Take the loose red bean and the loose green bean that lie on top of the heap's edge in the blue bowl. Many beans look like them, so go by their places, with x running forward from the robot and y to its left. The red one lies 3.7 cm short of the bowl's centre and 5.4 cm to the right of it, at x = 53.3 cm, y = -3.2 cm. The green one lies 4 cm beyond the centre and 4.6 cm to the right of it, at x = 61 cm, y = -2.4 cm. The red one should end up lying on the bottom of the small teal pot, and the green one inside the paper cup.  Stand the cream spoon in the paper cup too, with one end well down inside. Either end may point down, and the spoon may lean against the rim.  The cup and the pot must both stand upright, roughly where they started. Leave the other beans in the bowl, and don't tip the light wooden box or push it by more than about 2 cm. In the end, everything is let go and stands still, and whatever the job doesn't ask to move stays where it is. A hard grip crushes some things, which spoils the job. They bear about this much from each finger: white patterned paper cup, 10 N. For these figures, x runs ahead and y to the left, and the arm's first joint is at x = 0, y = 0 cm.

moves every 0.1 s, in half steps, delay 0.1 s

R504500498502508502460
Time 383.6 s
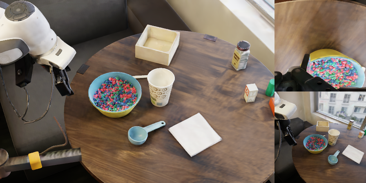C549 R448734463522596520481484597087e324652407

R510502497502518504460
R525502492505542510460
R539502487509564517460
R557502482512588523460
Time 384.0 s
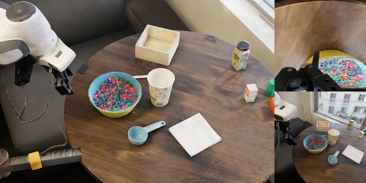C549 R449735462521596519492482598061e325651408

R569502481514606529463
R575504481516616533473
R577506483518622535482
R577508485517624537492
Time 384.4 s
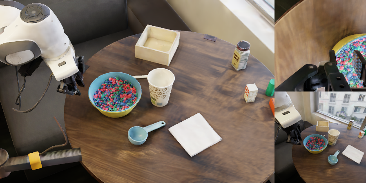C549 R457736458519597516543477587023e332649414

R577510485519624537500
R573512487520622535500
R571516489520622535500
R563516490518612533500
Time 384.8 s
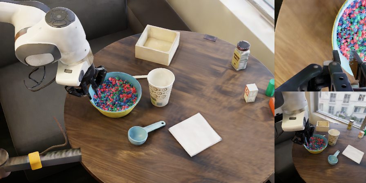C549 R467738454513598515589482543019e344647420

R557518494518602531500
R546514497514584527500
R538512501512570523500
R528506504509552517500
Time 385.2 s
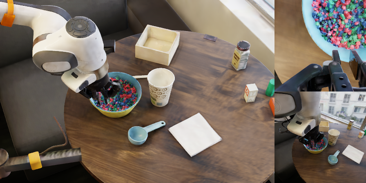C549 R474742452508598517600493494019e354647421

R520500505507538513500
R512496507505524508500
R508492507506514506500
R504490506504508504500
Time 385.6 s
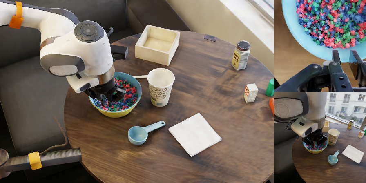C549 R477744452507598518597498477019e358647421

R504490506504506504500
R502490506504504504500
R502490506504504504500
R504492504
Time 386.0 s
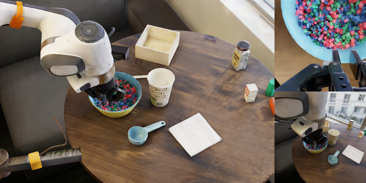C549 R477744452506598519597499475019e358647421

R504494502
hold
hold
hold
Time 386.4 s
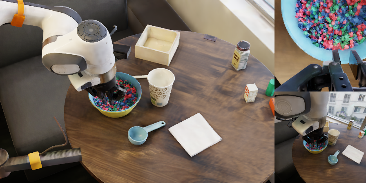C549 R477743452505598520596500474019e359647421

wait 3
R498512504
R499526508
R499548512
R501566516
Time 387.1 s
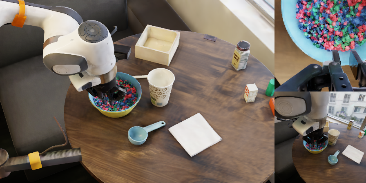C549 R477744453504598520597501474019e360647421

R503568514
R503562512
R503546510
R503532508
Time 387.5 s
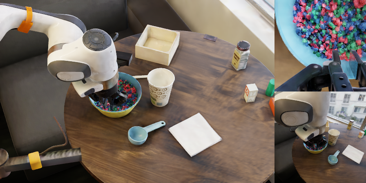C549 R477752455503598520597503474019e364648422

R502520506498500494500
R500512504498500494500
R500508502498500494500
R498508502498500494500
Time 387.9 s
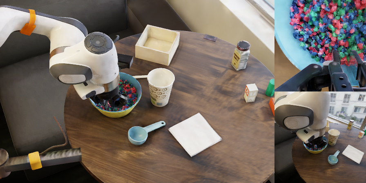C549 R478755455502598520597503474019e366648422

R498508502498500494500
R498508502498500494500
R496506500
R496502498
R496498496
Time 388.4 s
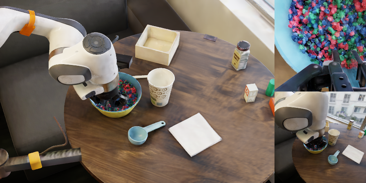C549 R478756456504598520597501474019e366648422

R494498494
R494498494
R496498496
R498498496
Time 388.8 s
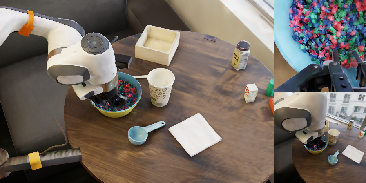C549 R478756456505598520597500474019e365648422

hold
hold
hold
hold
R502498500500500500480
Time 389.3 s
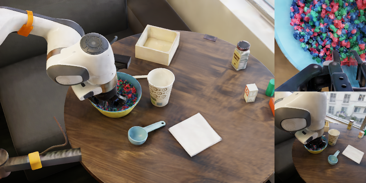C549 R477756456505598520597500474019e364648422

R502498500500500500480
R502498500500500500483
R502498500500500500491
R502500500500500500491
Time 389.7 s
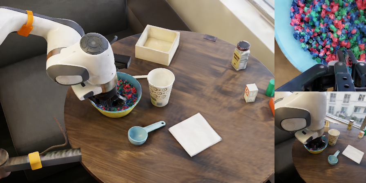C549 R477756456505598520597500474008e364648422

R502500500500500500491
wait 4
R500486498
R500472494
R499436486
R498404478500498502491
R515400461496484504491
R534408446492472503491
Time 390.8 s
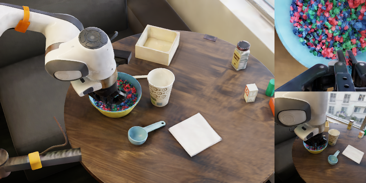C549 R479748454506598519597499474008e362648421

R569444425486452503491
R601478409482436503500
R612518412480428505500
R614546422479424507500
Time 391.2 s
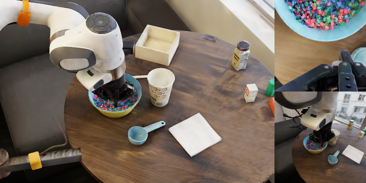C549 R486736442506599512600495495000e364648420

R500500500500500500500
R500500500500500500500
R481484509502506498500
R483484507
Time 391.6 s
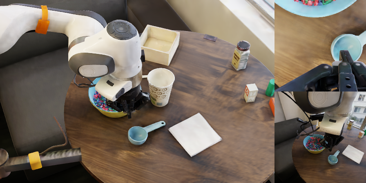C549 R494739436504600507600495508000e374650419

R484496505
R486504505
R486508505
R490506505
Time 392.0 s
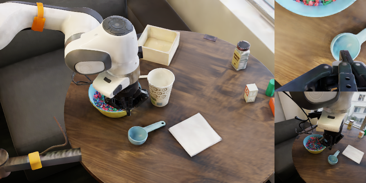C549 R493737436505600506600494508000e372650419

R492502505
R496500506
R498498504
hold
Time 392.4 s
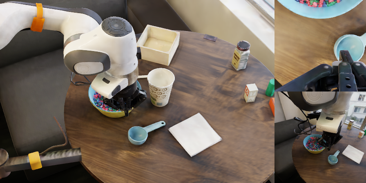C549 R492738437505600506600495508000e371649420

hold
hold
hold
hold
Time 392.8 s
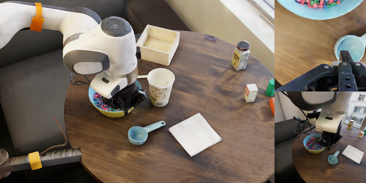C549 R492738437505600507600495508000e371649420

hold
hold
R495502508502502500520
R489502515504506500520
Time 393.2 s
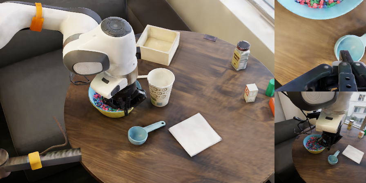C549 R492738437505600507600495507001e371649420

R469504536508518503518
R452504553512528503508
R437504564514536503500
R431504569514540503500
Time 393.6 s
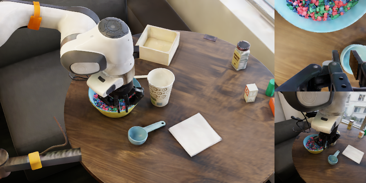C549 R488739442503599512600497499020e368649420

R436508560512540503500
R442512552512536503500
R460516533510528501500
R475518518506522500500
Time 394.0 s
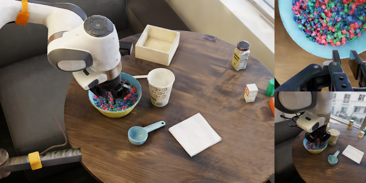C549 R480740451504598518598499482019e362648421

R487512507504514500500
R496506506502508500500
R500500506
R502496506
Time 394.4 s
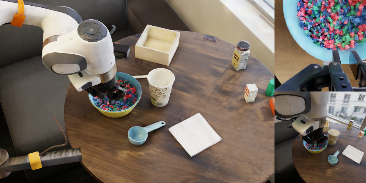C549 R477743452505598520597500476019e359647421

R502496506
R502496506
R502496504
R500496504
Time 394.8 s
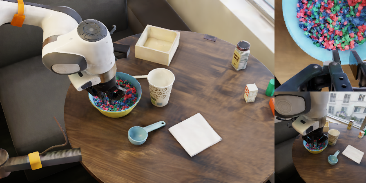C549 R477742453505598520597500475019e359647421

hold
hold
hold
hold
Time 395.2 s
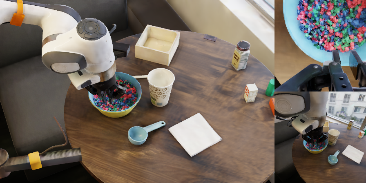C549 R477742453505598520597500474019e359647421

hold
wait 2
R500510498508498499500
R502518498516494497500
R504530496529488492500
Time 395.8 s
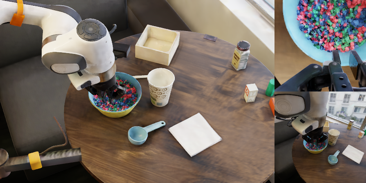C549 R477742453505597522596500474019e359647421

R506540494537482491500
R507538492533484490500
R506532494527486492500
R508522501517490493500
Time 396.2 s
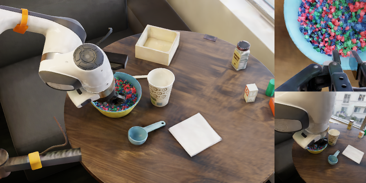C549 R477747452507592538598501478019e359647420

R508514505508492495500
R508508507502492496500
R508506507500494496500
R508506505500494498500
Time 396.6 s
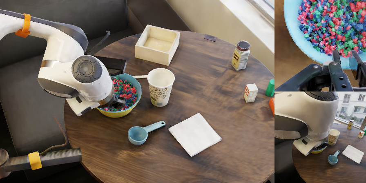C549 R477748452508590542598501480019e360647419

R508506503
R508506501
R508506501
R508502501
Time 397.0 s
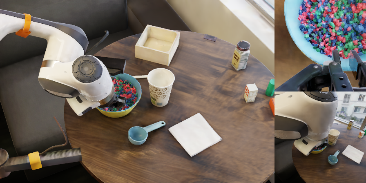C549 R477749453508590542598500482019e360647419

R506500500
R506496500
R506496500
R504496500
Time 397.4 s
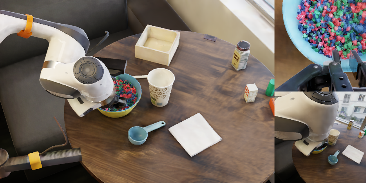C549 R478749453508590543598500483019e361647419

hold
hold
hold
hold
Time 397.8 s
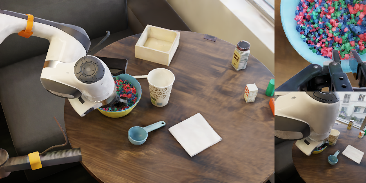C549 R479749453508590543598500483019e361647419

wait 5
R500502506494500502500
R501506514488500503500
R504512524478498504500
R510516535472498506500
R512520533474500504500
R512524527480502503500
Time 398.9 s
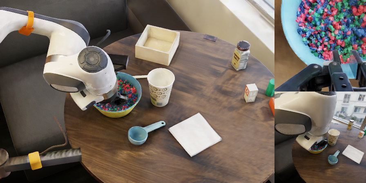C549 R478750456505593535599500484019e363648420

R511524513488502501500
R512524503492502499500
R512516499494502498500
R512510499494502496500
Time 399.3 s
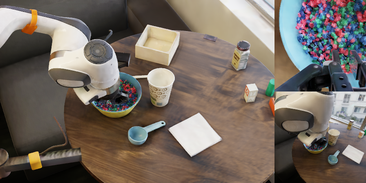C549 R478753458502595531599503485019e366648421

R512506499494502496500
R510502499494502496500
R510502499494502496500
R510502501494502496500
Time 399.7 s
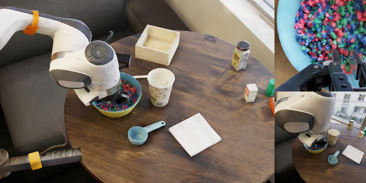C549 R479754458503595531599502484019e366648421

R508502501494502496500
R504502504
R502502504
hold
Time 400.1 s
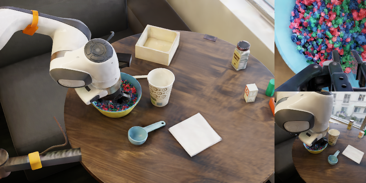C549 R480754458505596529599500484019e366648421

hold
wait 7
R496504498
R496508498
R496512498
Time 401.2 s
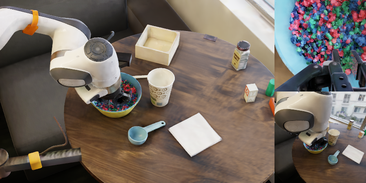C549 R480754458505596529599500484019e367648421

R496514498
R496510498
R498506500
R498504500
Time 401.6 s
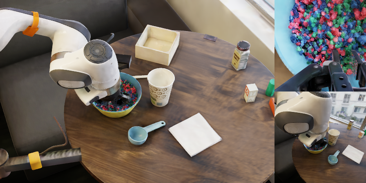C549 R480756458505596528599500483019e367649421

R498504500
R498504500
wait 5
R498504502
R498504502
R498502502
hold
hold
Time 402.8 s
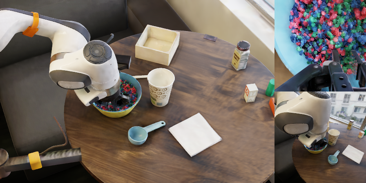C549 R480756458505596528599500483019e367649421

hold
hold
R498502502502500500480
R498502502500500500480
